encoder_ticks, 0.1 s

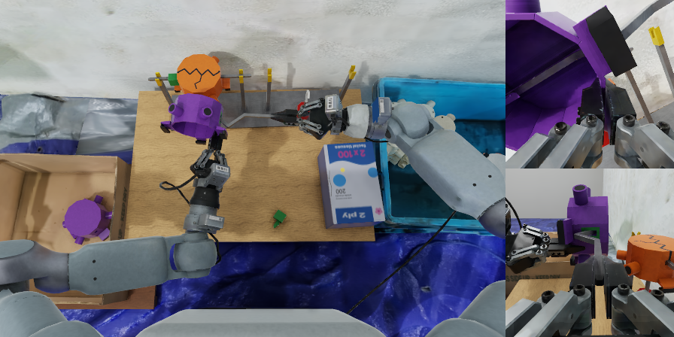R joints -14 39 -41 78 64 21 -58, 488 -40 436, 9 100 -4, 100 -9 4, 7. L joints 30 -42 65 -113 -21 3 -75, 473 95 400, 99 -14 6, -10 -88 -46, 4. Camera 143 1 1184, 28 1 -96, 0 -100 -2
1887,2494,1577,2931,2775,2291,1390,7,2385,1571,2784,764,1812,2081,1199,4

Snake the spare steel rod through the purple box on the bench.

1889,2494,1576,2930,2775,2290,1389,0,2385,1571,2784,764,1812,2081,1199,0
